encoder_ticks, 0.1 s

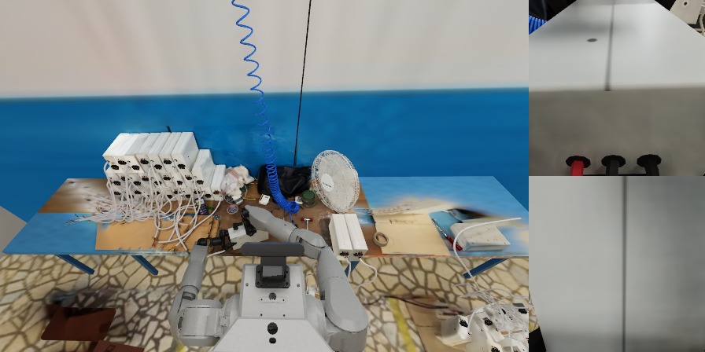R joints -56 -4 77 60 26 -35 78, 601 149 137, -2 4 -100, 95 31 -1, 78. L joints 7 30 -8 -66 18 -15 71, 565 256 93, 31 -92 -23, -95 -32 -1, 77. Camera -122 2 1424, 69 3 -72, 1 -100 -3
1411,2004,2922,2732,2346,1646,2941,78,2122,2385,1951,1292,2255,1878,2861,77

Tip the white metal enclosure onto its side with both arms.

1412,2004,2921,2732,2347,1646,2940,37,2123,2387,1950,1289,2253,1883,2865,36
